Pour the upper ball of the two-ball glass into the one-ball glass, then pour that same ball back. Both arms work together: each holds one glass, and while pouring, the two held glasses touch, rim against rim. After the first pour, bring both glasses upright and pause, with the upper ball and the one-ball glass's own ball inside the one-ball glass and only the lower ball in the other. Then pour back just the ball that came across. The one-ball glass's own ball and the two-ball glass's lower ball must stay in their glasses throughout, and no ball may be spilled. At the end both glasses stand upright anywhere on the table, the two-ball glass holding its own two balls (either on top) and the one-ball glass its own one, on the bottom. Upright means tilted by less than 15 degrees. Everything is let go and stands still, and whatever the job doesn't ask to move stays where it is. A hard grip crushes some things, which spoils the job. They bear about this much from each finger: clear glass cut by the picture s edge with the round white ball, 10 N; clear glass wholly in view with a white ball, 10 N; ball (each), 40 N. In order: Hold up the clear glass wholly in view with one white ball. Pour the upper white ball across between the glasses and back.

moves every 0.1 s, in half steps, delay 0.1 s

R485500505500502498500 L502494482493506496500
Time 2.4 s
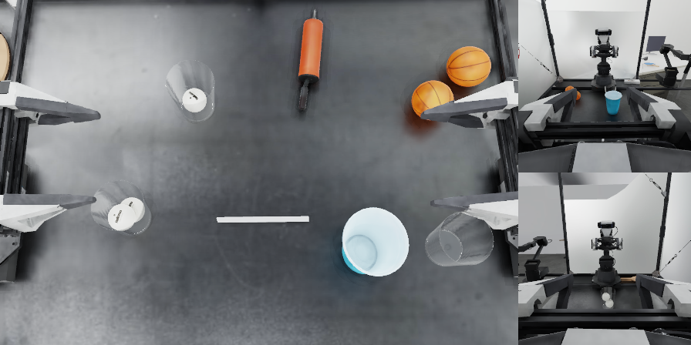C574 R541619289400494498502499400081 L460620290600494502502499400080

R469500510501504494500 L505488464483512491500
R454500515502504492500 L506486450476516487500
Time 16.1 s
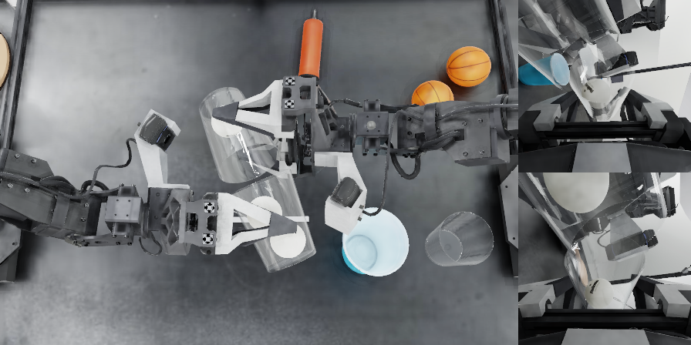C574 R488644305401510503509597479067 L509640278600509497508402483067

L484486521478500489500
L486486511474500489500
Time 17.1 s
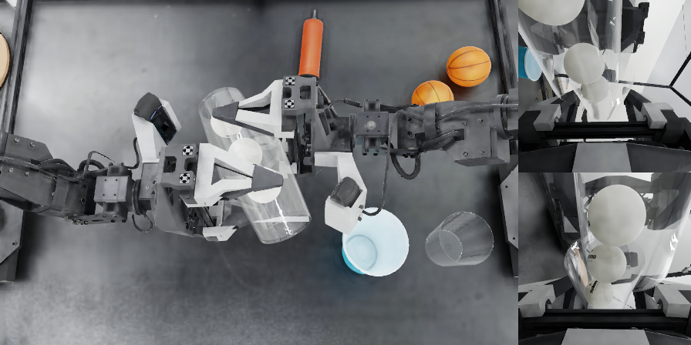C574 R488644305401510503509597479067 L506633283600491498492402518067

L501532484535500519500
L502526480537500519500
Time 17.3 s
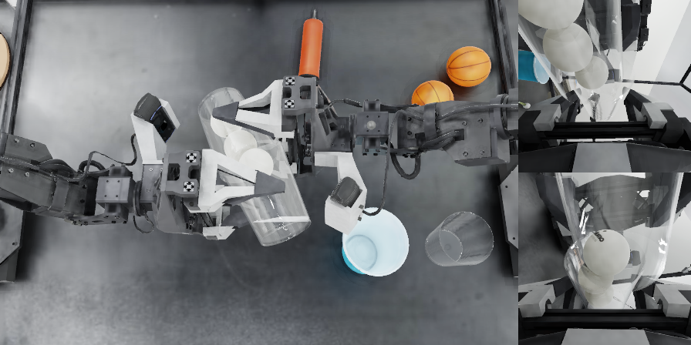C574 R488644305401510503509597479067 L507636283600496497497400508067

L503520484539500518500
L503520482539502518500
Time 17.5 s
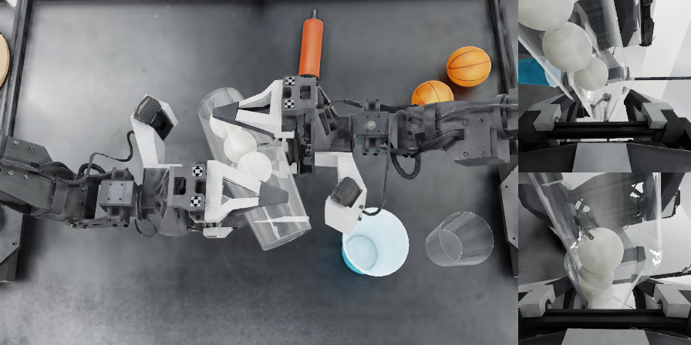C574 R488644305401510503509597479067 L507639282600503498502400496067

L502518482537502518500
L502518482536500515500
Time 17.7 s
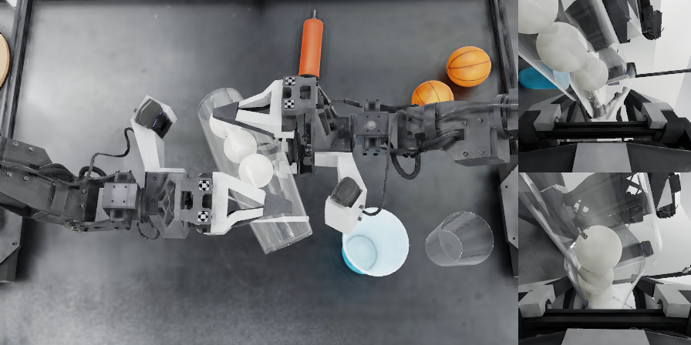C574 R488644305401510503509597479067 L508641281600508499508402483067

L502516480534502515500
L502516478534502515500
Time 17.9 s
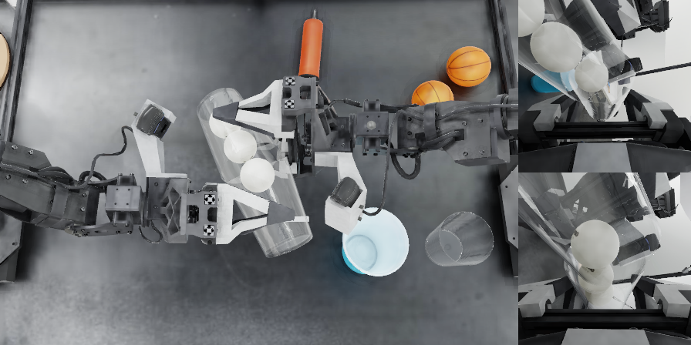C574 R488644305401510503509597479067 L508643281599513500513405472067

R499500504485500493500 L502512480533502517500
R496502507472500488500 L502508480531502516500
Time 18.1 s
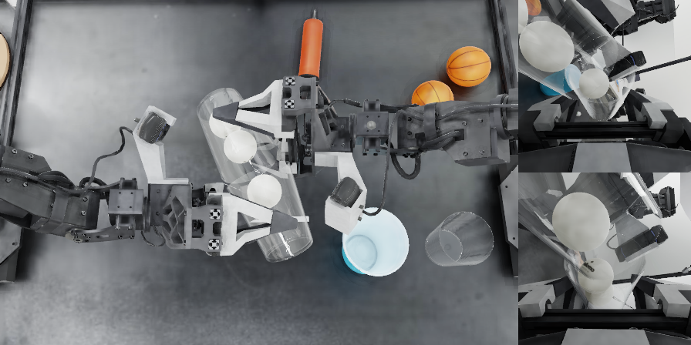C574 R488645304401512502511596476067 L508644280598519503518411458067

R496496511466502485500 L502502482530502514500
R495488517466504487500 L499500484528502514500
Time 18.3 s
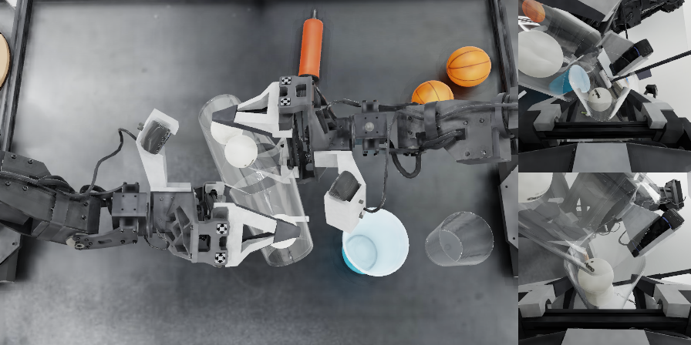C574 R488646304401517500516593467067 L509645279597522504521416451067

R495486517466502487500 L499498484526502513500
R493488515466502487500 L499496485526502513500
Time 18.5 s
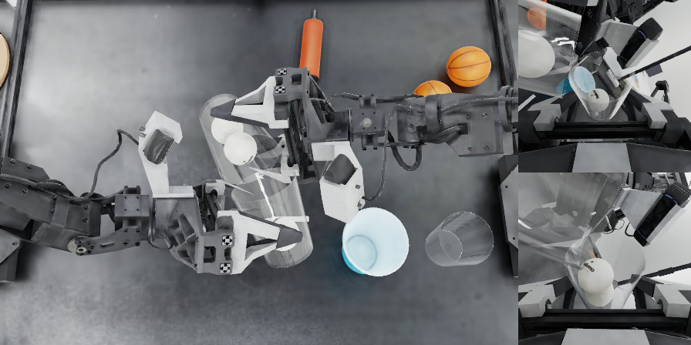C574 R488646305402522499520588456067 L509646279596526507525422442067

R493488517470502488500 L497494485524502511500
R493488513474502489500 L496492487522502511500
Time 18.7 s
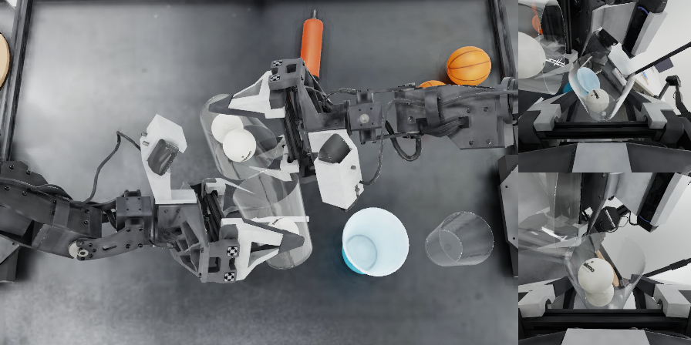C574 R487647305404526497524580446067 L509646278595530509528429435067

R495486513475500491500 L496494487520502510500
R495486513475500491500 L496492487520502510500
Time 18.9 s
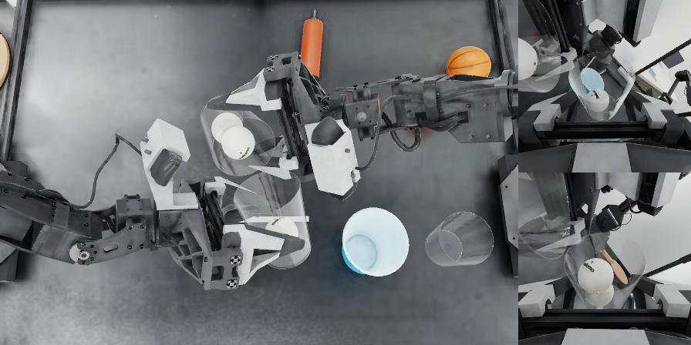C574 R487647306405531493528572436067 L509647278594533512531438428067

R495486513477500491500 L496494487521502508500
R495488513477502491500 L498492489521502508500
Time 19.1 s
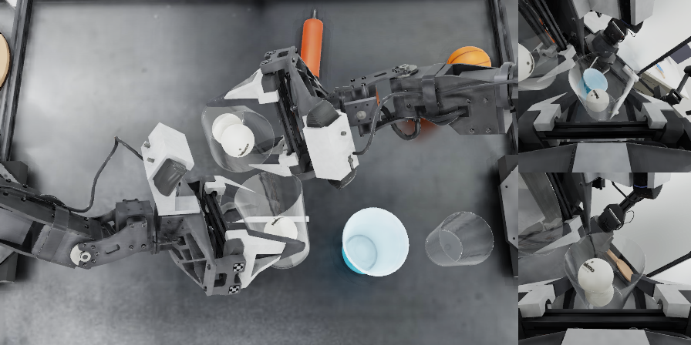C574 R487647306406533491530566431067 L509646278593535514533443425067

R496488511475502491500 L498496491522502511500
R494492511474500489500 L496498491522502511500
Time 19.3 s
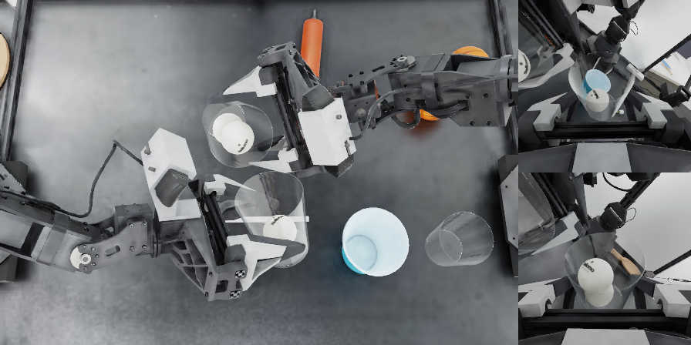C574 R487647306407535489531559425067 L509646278592536517534450421067

R494492511470500488500 L496502491524502511500
R493496513470500486500 L496500491526502511500
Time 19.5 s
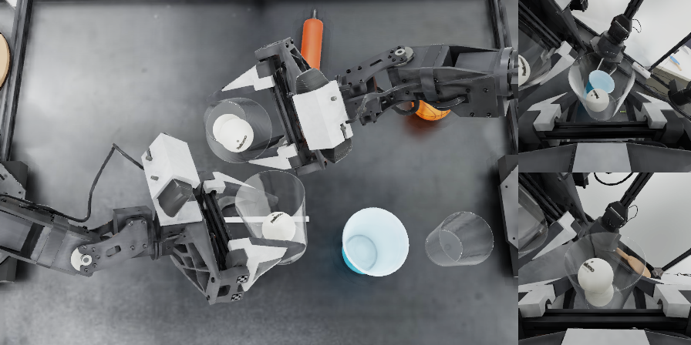C574 R487646307409538485533549420067 L509646279591538520536458417067

R494500511468500486500 L495502493528502514500
R496500509468500486500 L495504495530502514500
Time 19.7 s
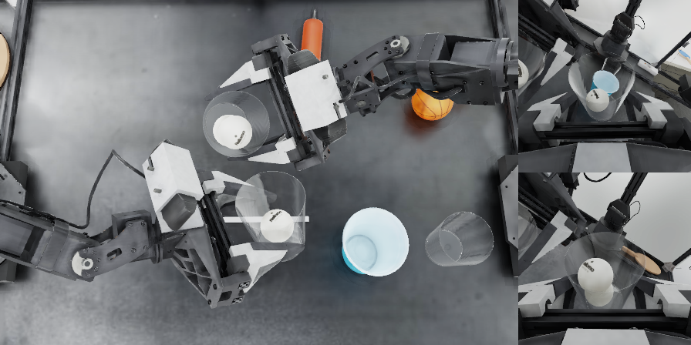C574 R487646307410540481535538415067 L508646279589539524537467413067

R496500509466500485500 L494506497530504514500
R496500509466500485500 L494506497530504514500
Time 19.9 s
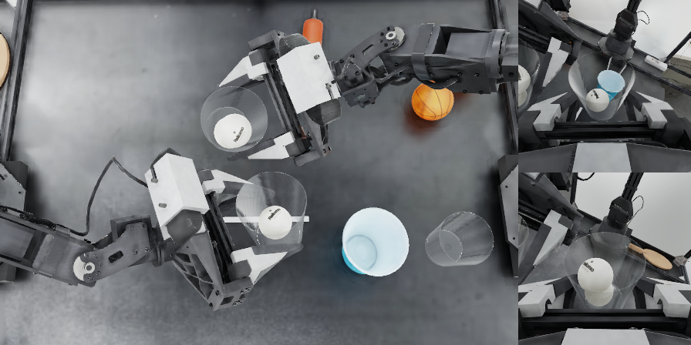C574 R487647307413542476537526411067 L508646280587540527538478410067

R494500511466500487500 L494504499530502514500
R494500509464502487500 L494504497530502514500
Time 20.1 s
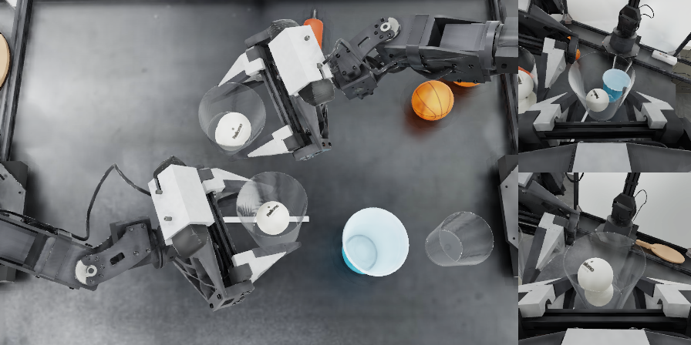C574 R487647307415544471538514409067 L507647281586541531539489408067

R494498509477502491500 L497502493517502507500
R494496509492502498500 L498500489506504503500
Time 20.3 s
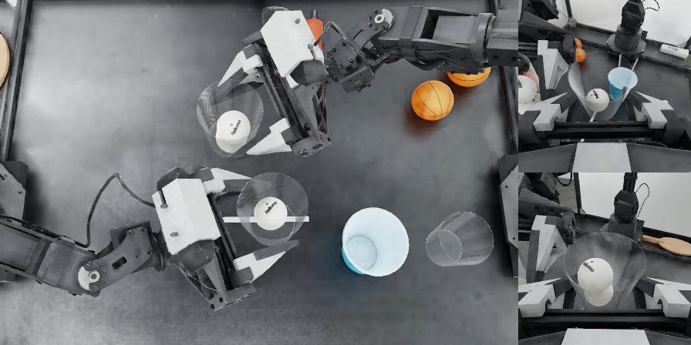C574 R487648307417544466538502408067 L507647282584542535539499408067

R494494509 L500500488
R494494511 L500500488
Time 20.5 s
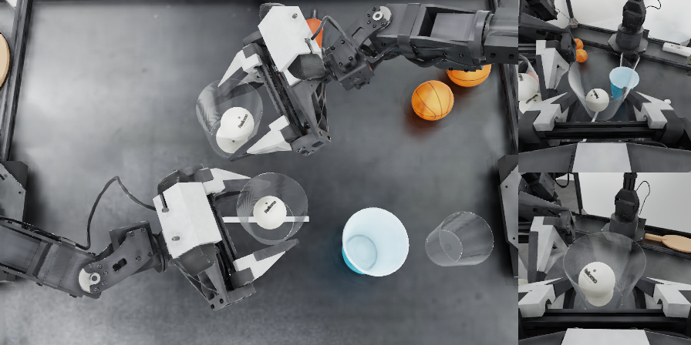C574 R487648307417544465538500408067 L507647282583542536539501408067

R494494511 L500500490
R494494511 L500498490
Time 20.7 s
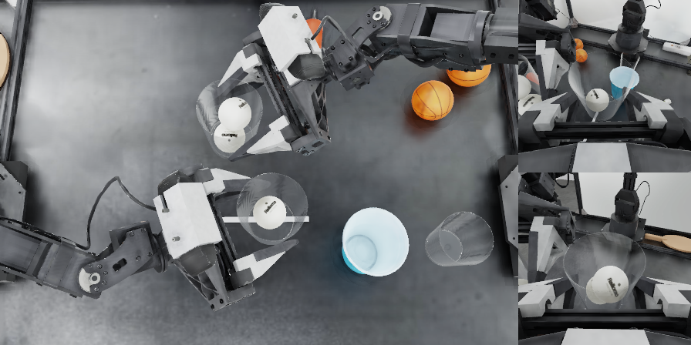C574 R487648307417544465538500408067 L507647282583542536539501408067

R494496511 L500500490
R497494506 L500500492
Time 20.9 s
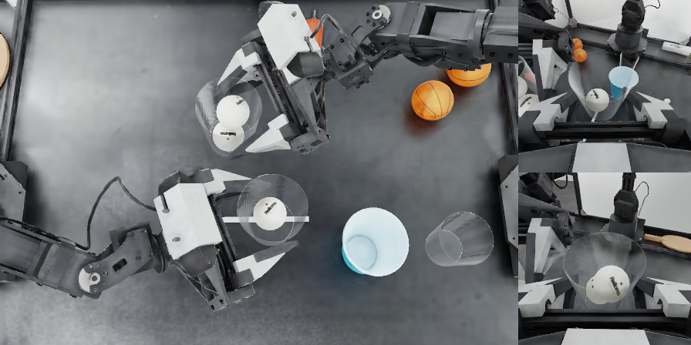C574 R487647307417544466538500407067 L507647281584542535539501408067

R499498504 L499498494
L498498498
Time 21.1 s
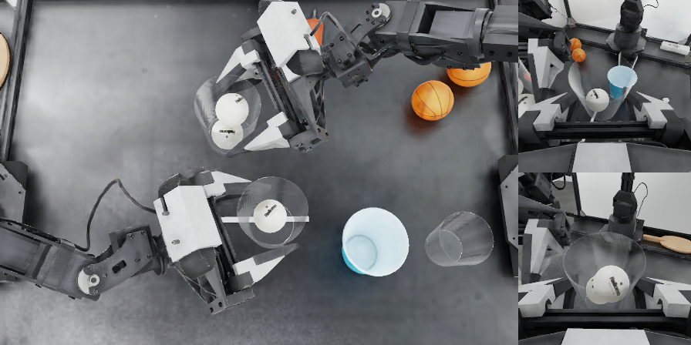C574 R487647308417544466538500407067 L507647281584542535538500408067

hold
hold
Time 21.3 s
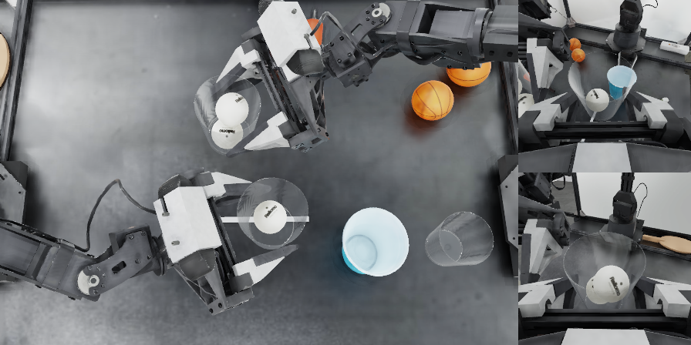C574 R486647308417543466538500407067 L507647280584542535538500407067

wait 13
R497496506513500505500 L500498500487500495500
R494492511528500512500 L500498498472498488500
R493490513536500515500 L500498500464498485500
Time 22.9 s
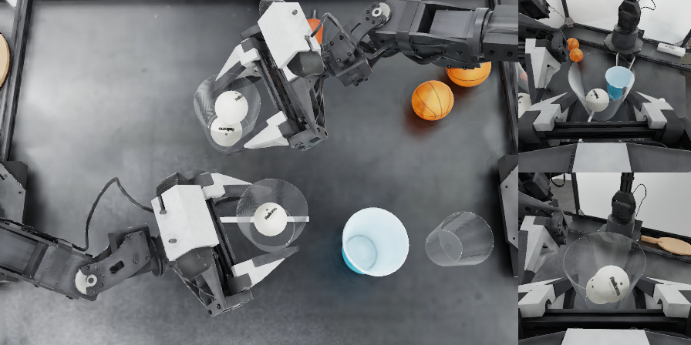C574 R486647309416544469538506408067 L507647279585542532537495407067

R496486507536500515500 L501498506464498485500
R500488500536500515500 L502498509464500485500
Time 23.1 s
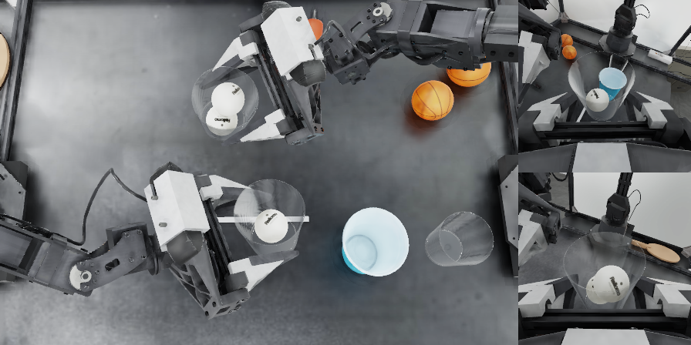C574 R485646312413543474537519409067 L507646278587541527537481409067

R500490498536498515500 L500498508464500487500
R502492498534500515500 L500500508464500487500
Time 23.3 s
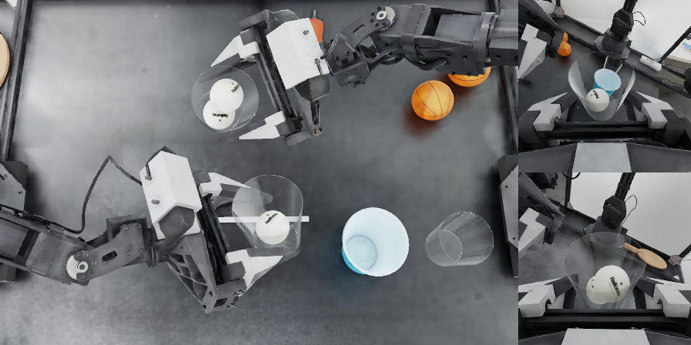C574 R484645313411541479536533412067 L507646278589539522536468412067

R502494500534500513500 L500500508466500487500
R503496494530500512500 L498502508470500488500
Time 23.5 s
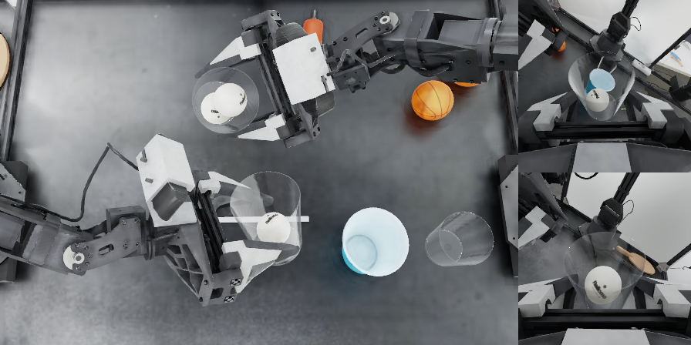C574 R484644314409539484534545418067 L507645278591538517534455417067

R503496494528500512500 L500500510472500488500
R505494493526500511500 L500500512474500489500
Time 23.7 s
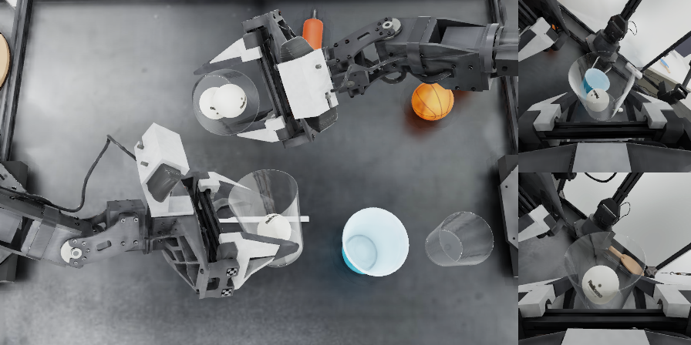C574 R484644314408537488532556423067 L507645278593535513532445423067

R506494491524500511500 L500500512474500489500
R506496491524500513500 L500502512476500489500
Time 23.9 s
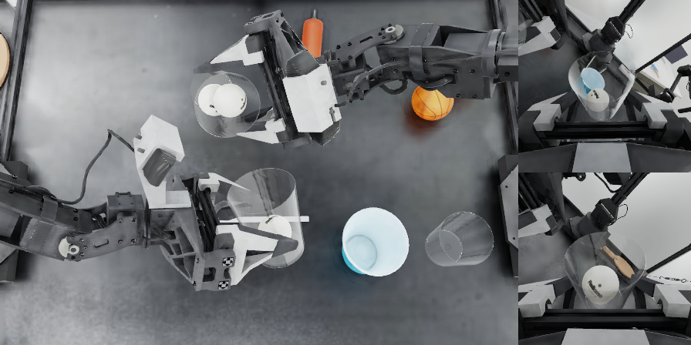C574 R483643315406534493529566431067 L507645278594532509529434431067

R506496489524500513500 L500500512476500489500
R506496489522502512500 L498502512476500489500
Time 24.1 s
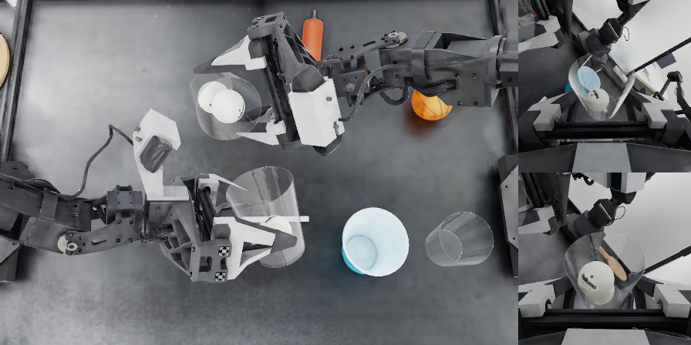C574 R483643315405531495527572437067 L507645278595530506527428436067

R506498489522500511500 L497498514476498487500
R507500487524500511500 L499498514474498487500
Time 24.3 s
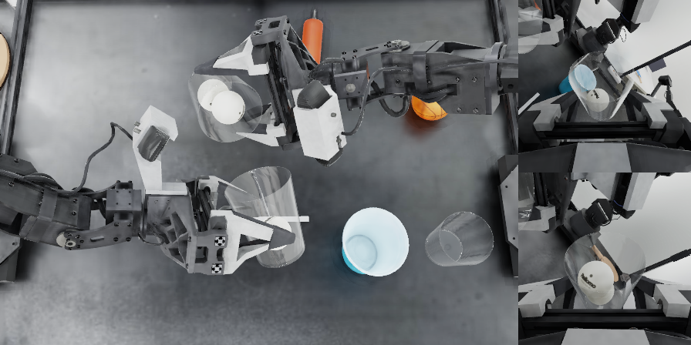C574 R483642315404527498524580445067 L507644279596527503524420445067

R507496485526500513500 L499500516472498486500
R507498483528500516500 L498502518471498484500
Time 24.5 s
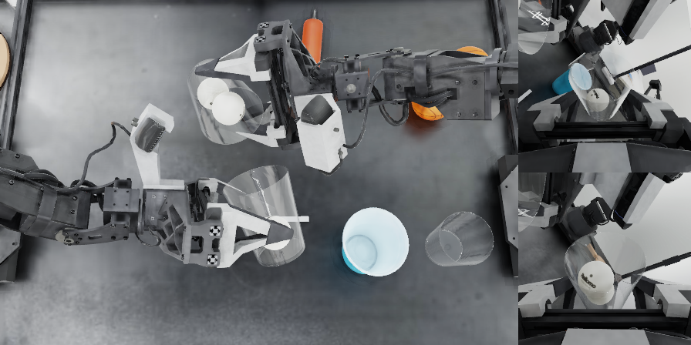C574 R484642315403525501521585452067 L506644279597524501521415451067

R508498481529498516500 L498502518469498484500
R508500481529498516500 L499506516466500485500
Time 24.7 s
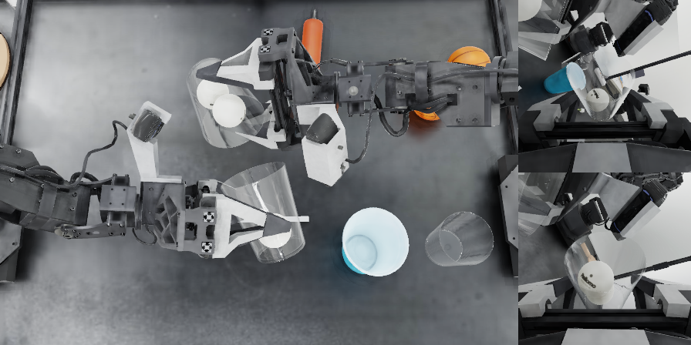C574 R484641314402520503517591462067 L506643280598518499516409461067

R508504481531500516500 L499508516466500485500
R507510483518500510500 L501510516481498492500
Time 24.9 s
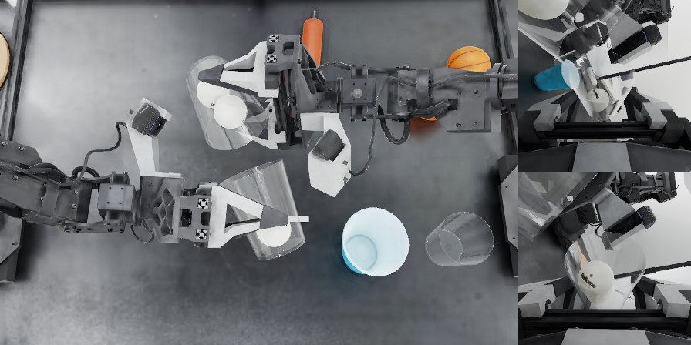C574 R484640314401514505512596473067 L506642280599513497512405473067

R505512485 L502512513494498497500
R504514491 L502512511
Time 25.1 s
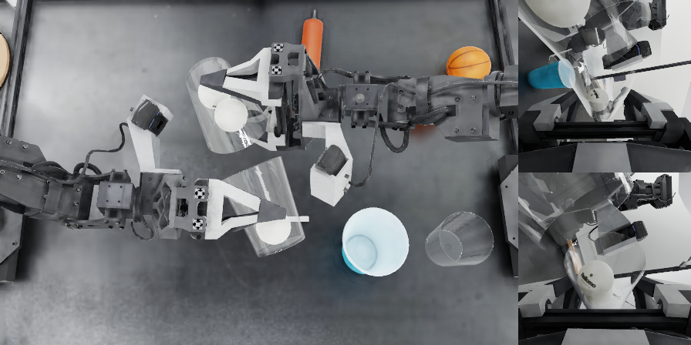C574 R484640313401510506508597479067 L506642281599510496509403478067

R504516491 L500512510
R504516489 L502514513
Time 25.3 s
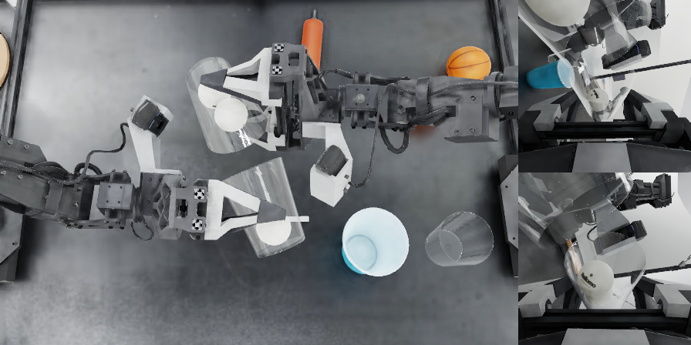C574 R484640313401510506508597479067 L506642281599509495508403478067

R504514489 L502514513
R504510491 L500510508
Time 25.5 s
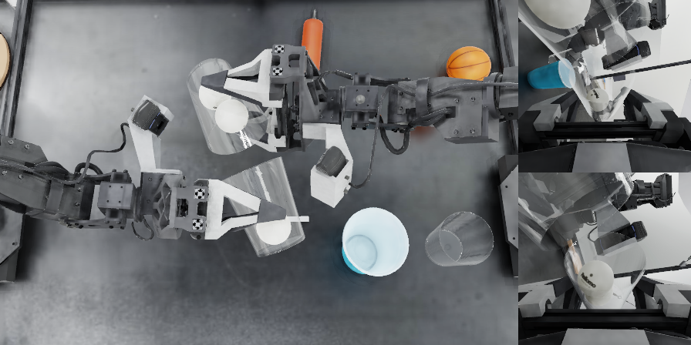C574 R485640313401510506509597478067 L506642281599510496509403478067

R501506494 L501506506
R501502496
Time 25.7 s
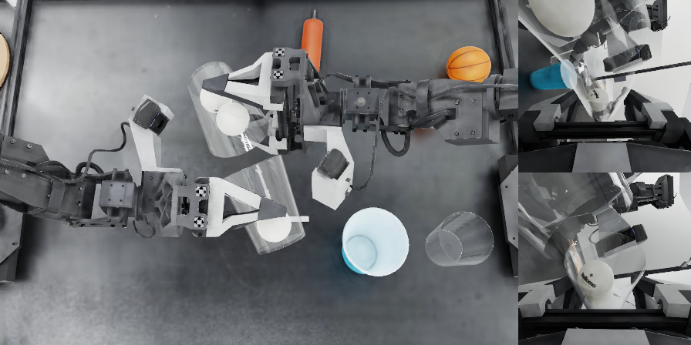C574 R485641312401510505509597478067 L506643282599510496509403478067

hold
hold
